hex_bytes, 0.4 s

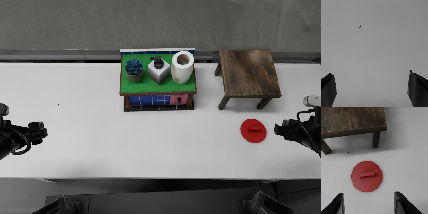R 358 567 206, 9 80 59, 99 0 -15, 45. L -357 567 199, -9 80 59, 99 1 14, 71. Camera 849, 0 91 42, 100 0 0

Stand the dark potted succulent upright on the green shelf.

done
